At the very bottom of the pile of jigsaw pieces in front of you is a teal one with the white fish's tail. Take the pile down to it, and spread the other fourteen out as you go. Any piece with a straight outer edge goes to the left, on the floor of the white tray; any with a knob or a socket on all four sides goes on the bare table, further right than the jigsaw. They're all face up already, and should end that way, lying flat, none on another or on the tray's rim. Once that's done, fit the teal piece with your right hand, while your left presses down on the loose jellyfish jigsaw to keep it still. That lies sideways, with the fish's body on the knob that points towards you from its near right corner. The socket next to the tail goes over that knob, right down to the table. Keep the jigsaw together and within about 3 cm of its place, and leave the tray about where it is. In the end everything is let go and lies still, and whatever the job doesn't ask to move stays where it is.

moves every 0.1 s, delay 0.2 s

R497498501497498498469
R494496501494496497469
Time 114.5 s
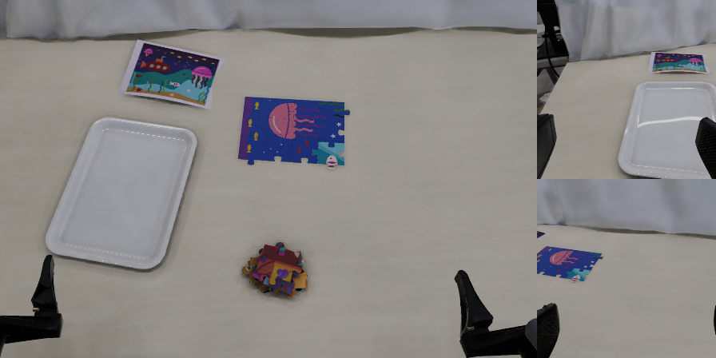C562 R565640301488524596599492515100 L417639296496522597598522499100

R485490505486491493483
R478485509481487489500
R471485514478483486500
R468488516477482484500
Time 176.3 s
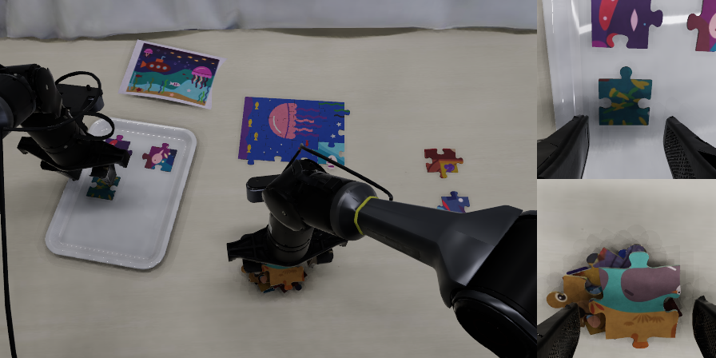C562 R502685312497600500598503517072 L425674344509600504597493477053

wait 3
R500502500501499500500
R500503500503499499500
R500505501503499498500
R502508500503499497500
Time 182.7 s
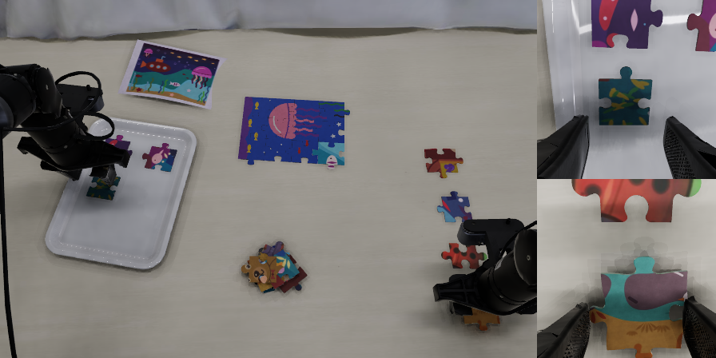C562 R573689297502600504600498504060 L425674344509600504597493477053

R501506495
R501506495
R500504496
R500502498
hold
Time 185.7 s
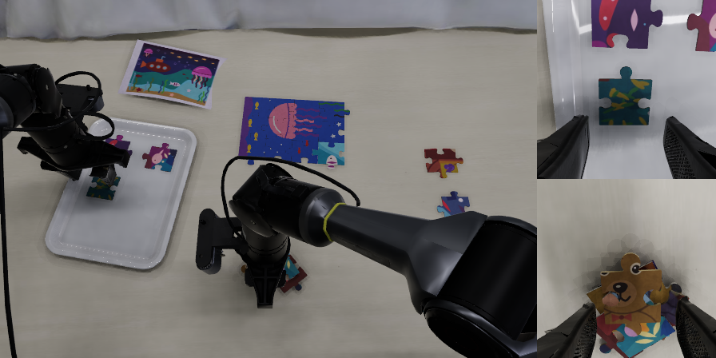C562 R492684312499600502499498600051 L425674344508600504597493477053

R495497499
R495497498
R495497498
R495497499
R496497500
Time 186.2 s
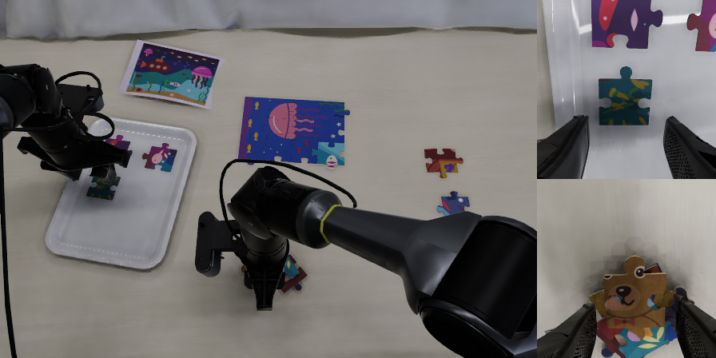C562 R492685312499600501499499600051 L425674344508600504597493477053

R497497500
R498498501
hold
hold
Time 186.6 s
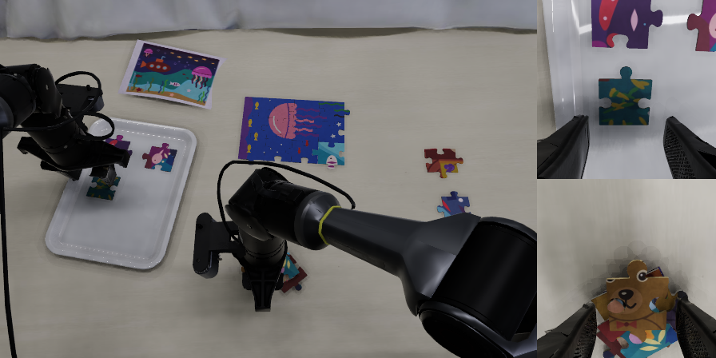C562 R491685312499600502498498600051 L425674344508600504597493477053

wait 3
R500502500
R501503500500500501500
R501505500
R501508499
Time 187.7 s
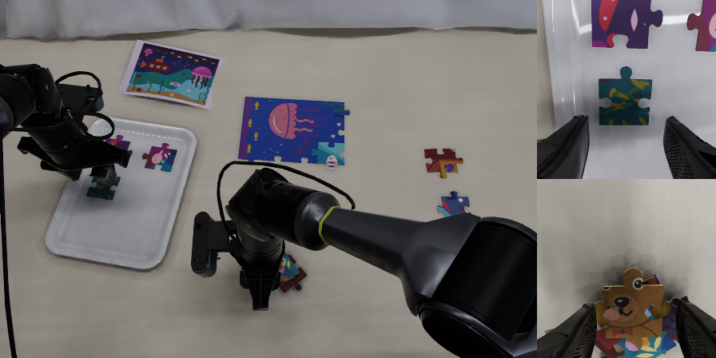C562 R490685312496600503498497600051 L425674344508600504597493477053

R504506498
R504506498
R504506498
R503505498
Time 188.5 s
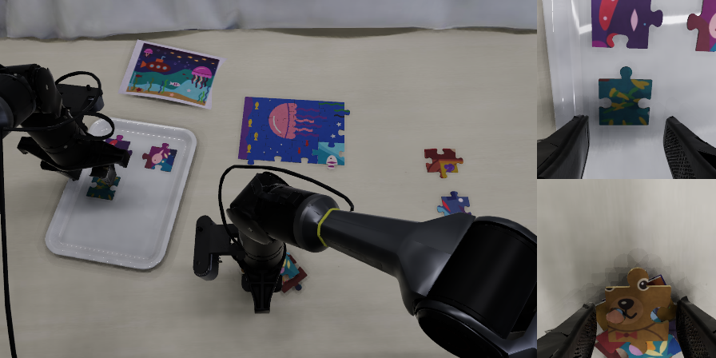C562 R491687312497600502498498600051 L425674344508600504597493477053

hold
R500500500500500500482
R500500500500500500482
R500500500500500500491
R500500500500500500494
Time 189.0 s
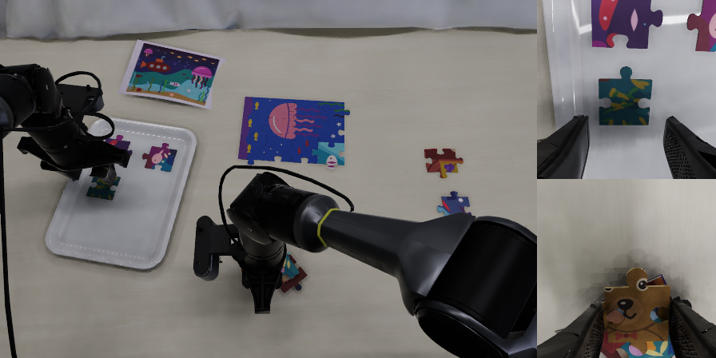C562 R491687312497600502498498600040 L425674344508600504597493477053

R500500500500500500495
R500500500500500500495
R500500500500500500504
hold
R501492500
R501484500
R501485500
R499487501
R498490501
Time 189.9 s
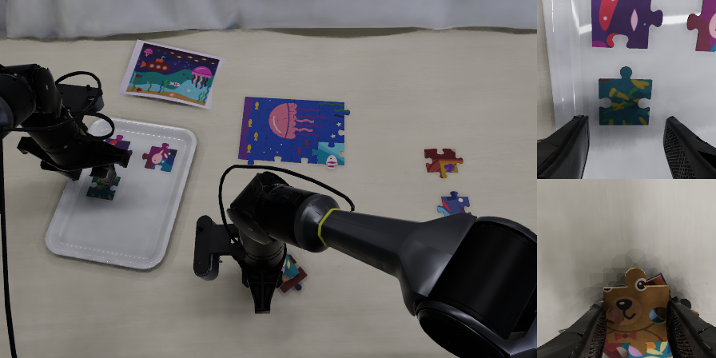C562 R491686311497600502498498600039 L425674344508600504597493477053

R498491502
R498491502
R498491502
R498493501
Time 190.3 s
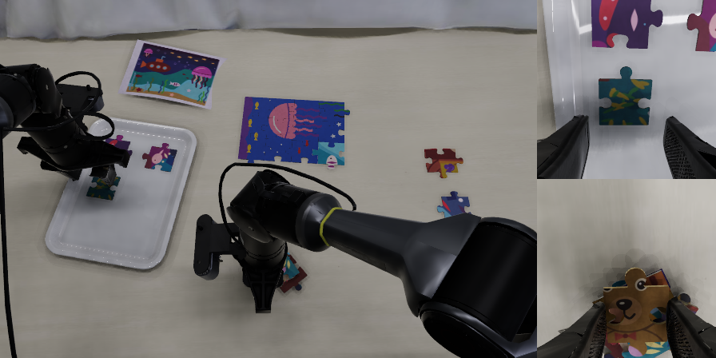C562 R491685311498600502498498600039 L425674344508600504597493477053

R499496501
hold
hold
hold
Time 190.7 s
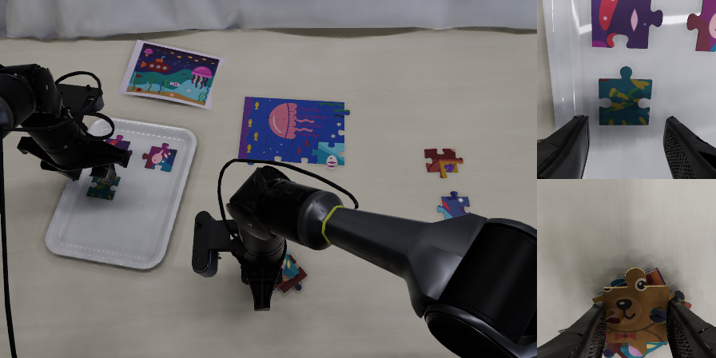C562 R491683312497600502498498600039 L425674344508600504597493477053

R508499506
R517498513
R536498531
R553500545
R564502551
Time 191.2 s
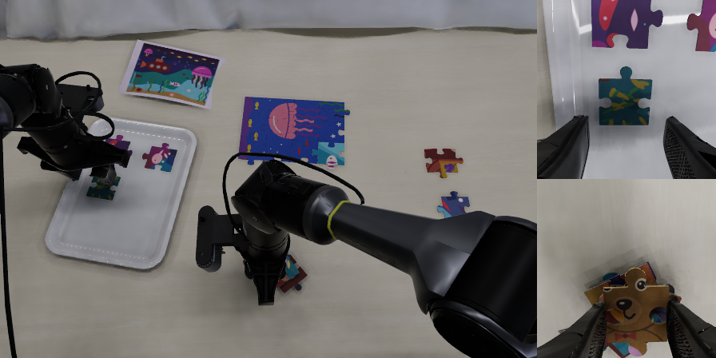C562 R493682315496600503497497600039 L425674344508600504597493477053

R568503552
R567504550
R566504550
R565504552498499499500
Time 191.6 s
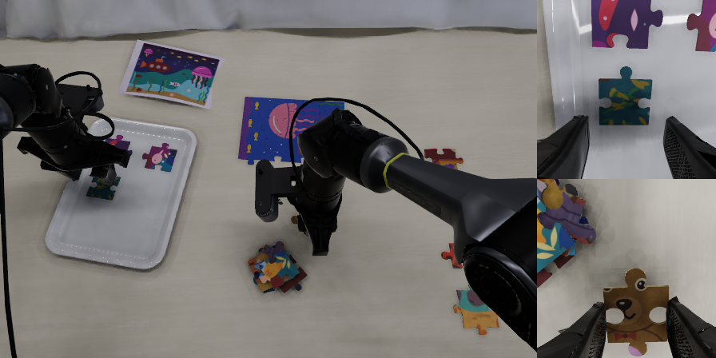C562 R515681334496600503498497600039 L425674344508600504597493477053

R565506551
R559509546497500499500
R553511540
R537516528
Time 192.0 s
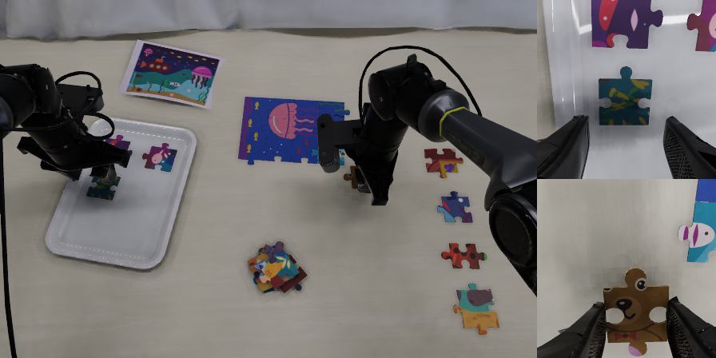C562 R534681350496600503498497600039 L425674344508600504597493477053

R525520519499499499500
R513523508
R505524502
R502520501
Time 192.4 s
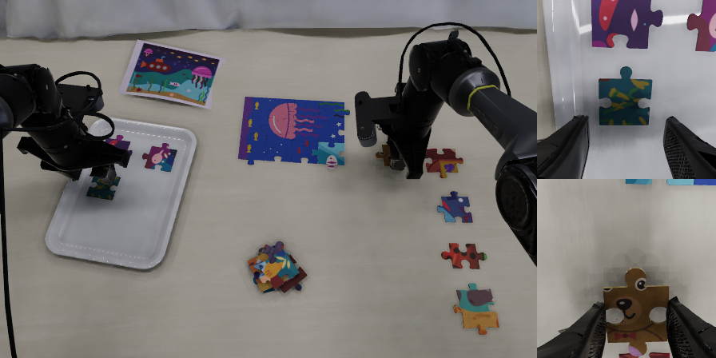C562 R546685360496600502499498600039 L425674344508600504597493477053

R501516500
R502513498
R502511497
R502510497
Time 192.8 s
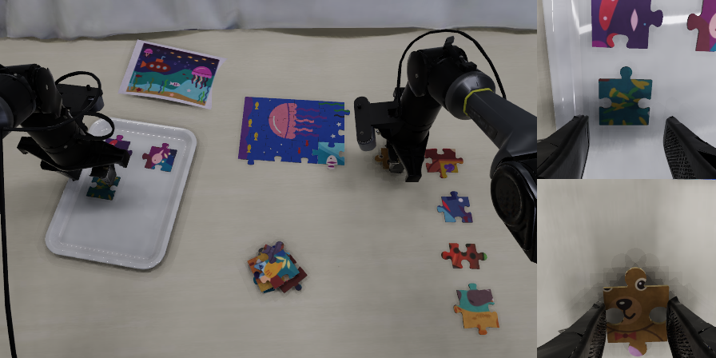C562 R547688361496600502498498600039 L425674344508600504597493477053

R502510497
R502510497
R501508497
R501505498
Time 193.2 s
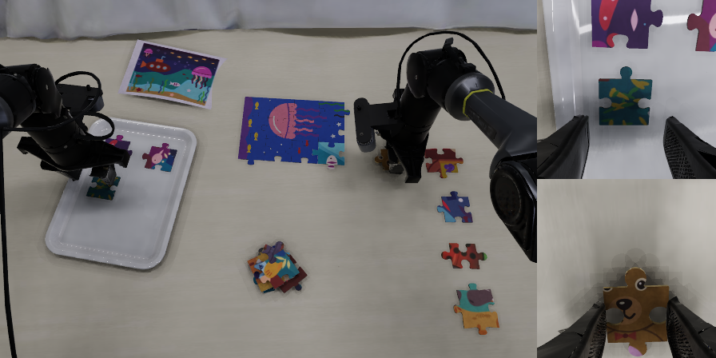C562 R547689361496600502498498600039 L425674344508600504597493477053

hold
hold
hold
hold
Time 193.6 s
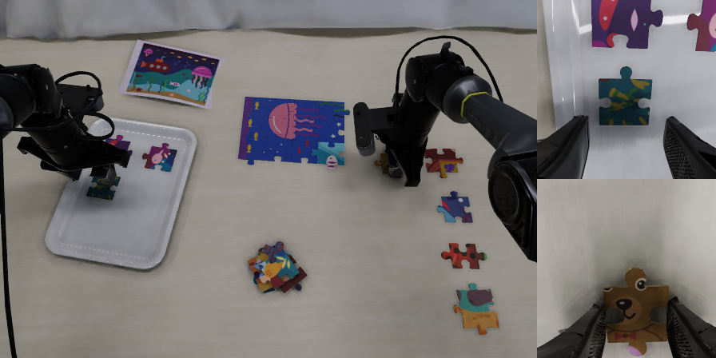C562 R547691360496600501498499600039 L425674344508600504597493477053

R500500500500500500514 L511500496500503501500
R500500500500500500509 L522501491500507501500
R500493499 L547501478500514501500
R501487498 L567502467500520501500
R501477498 L579502461500523501500
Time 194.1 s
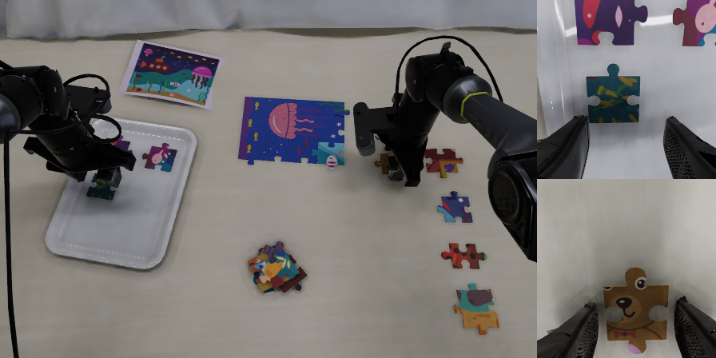C562 R547691360496600501498499600048 L429673342508600503596493472053

R500467499 L582502460500524502500
R500467499 L581502459500524502500
R500470501 L580502458500524502500
R500480501 L579502458500524502500
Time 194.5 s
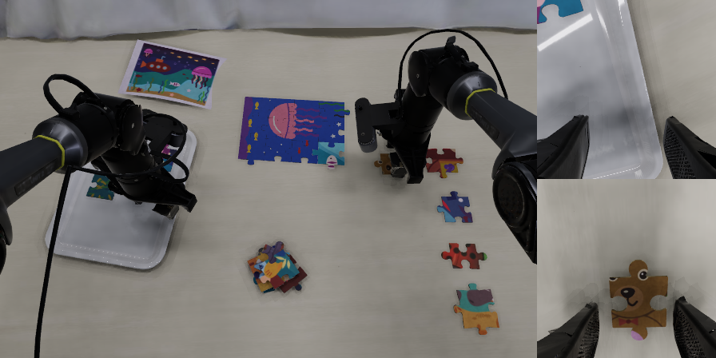C562 R547686359496600501498499600048 L455674330507600500585494447053

R500487501 L580501459501524502500
R500490502 L573502465501522502500
R500491502 L564505467500519503500
R500491502 L545509476500513502500
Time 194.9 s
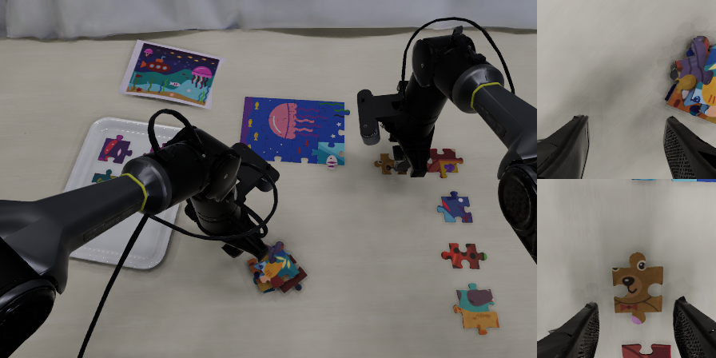C562 R547682359496600501498499600048 L482673316506600501565497424053

R500492501 L530512485500509502500
R500495501 L515515493499504501500
R500497501 L506516497
L502513499
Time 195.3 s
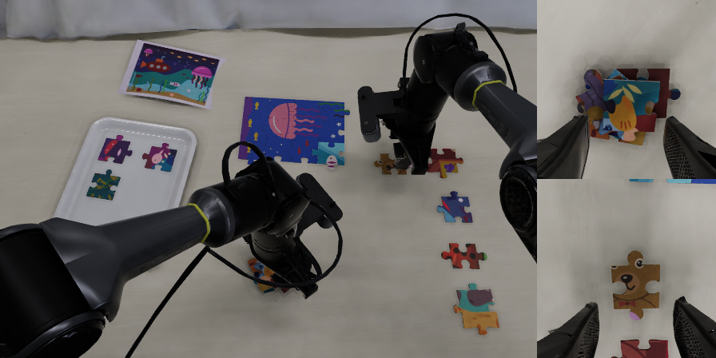C562 R547680360496600501498498600048 L497675308504600500552498415053

L502511500
L501509500
L500507500
L500506500
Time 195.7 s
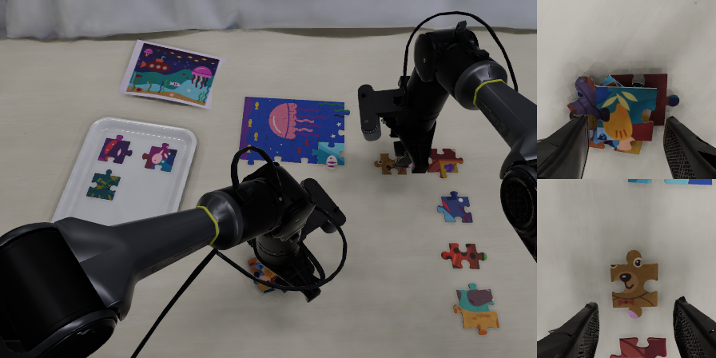C562 R547680360496600502498498600048 L498677308504600500552498414053

L500506500
L500505499
L500503499
L500502499
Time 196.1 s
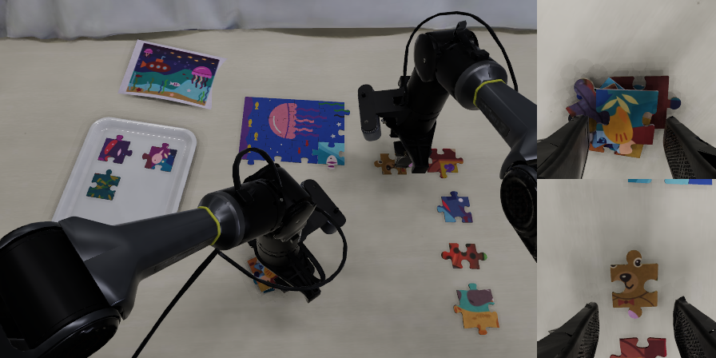C562 R547680360496600502498498600048 L498678308503600500552498414053

hold
hold
hold
hold
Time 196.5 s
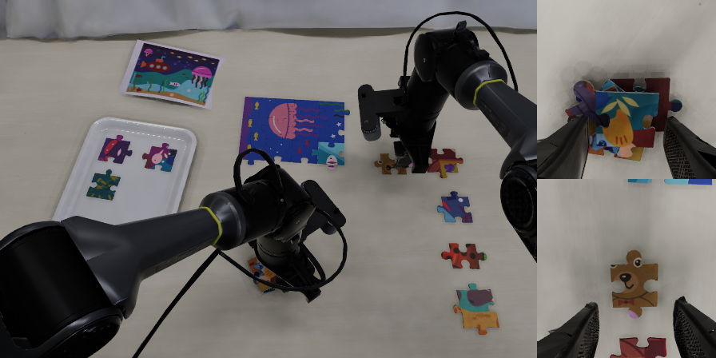C562 R547680360496600502498498600048 L498679308503600500552498414053

hold
L500502500
L500504500500500501500
L500506500
L500507500
L500506501
L500505501
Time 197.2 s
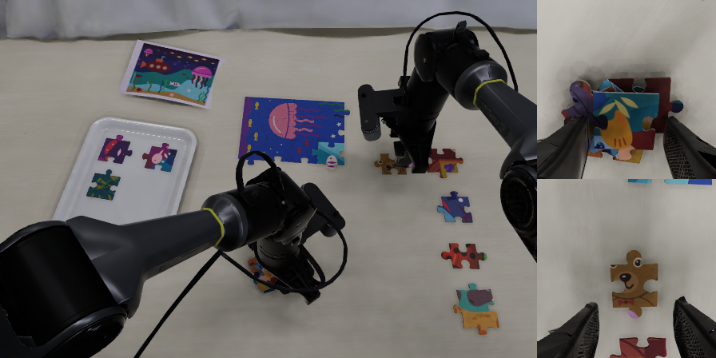C562 R547680360496600502498498600048 L498680308502600499552498414053

L499503500
L500501500
hold
hold
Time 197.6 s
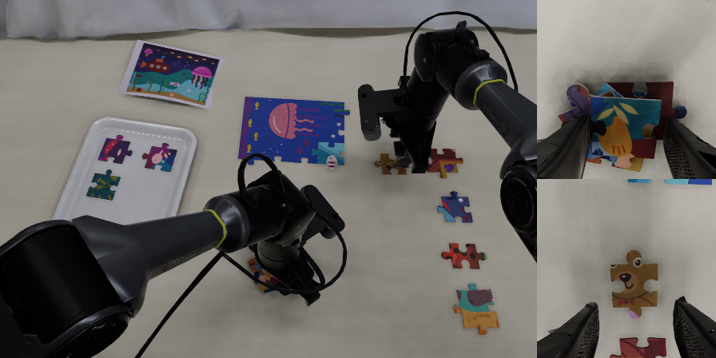C562 R547680360496600502498498600048 L498682308503600499552498414053

hold
L499500501500500501483
L500500501499500501483
L500500500499500500492
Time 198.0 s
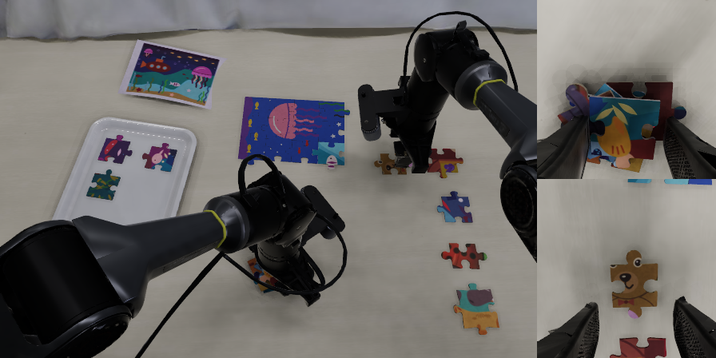C562 R547680360496600502498498600048 L498682308503600499552498415049

L500500500499500500494
L500500501500501500494
L500500500500500500494
L501499500500500500504
hold
L500492500
L500484500
L500485500
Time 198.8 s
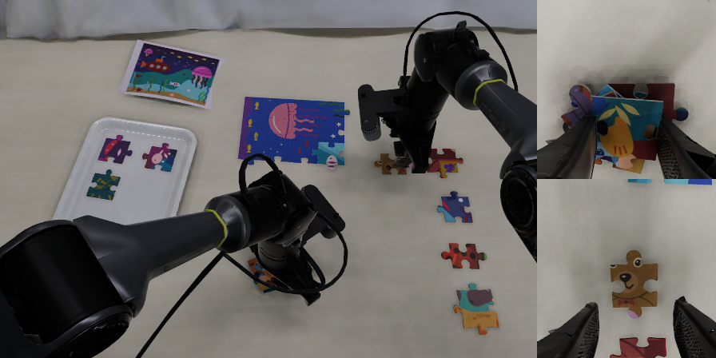C562 R547680360496600502498498600048 L498682308502600500552498414043

L501487500
L501489501
L502490501
L502490501
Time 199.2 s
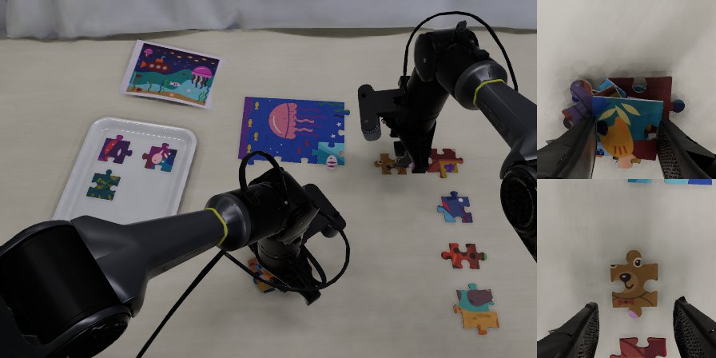C562 R547680360496600502498498600048 L497681308501600498552498414043

L502491501
L501493501
L501496501
hold
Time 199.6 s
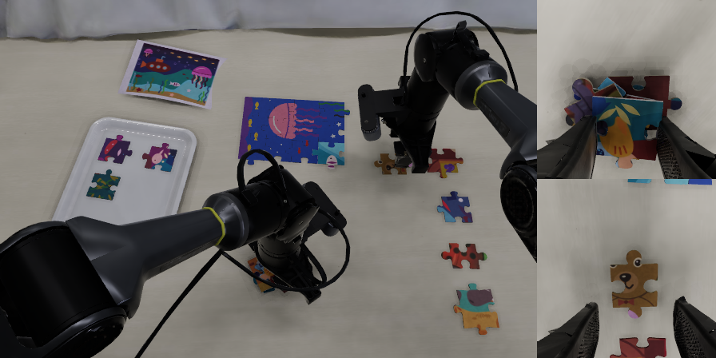C562 R547680360496600502498498600048 L498679308502600499552498414043

hold
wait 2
L490498507500496500500
L481495514501492500500
L457496529502482501500
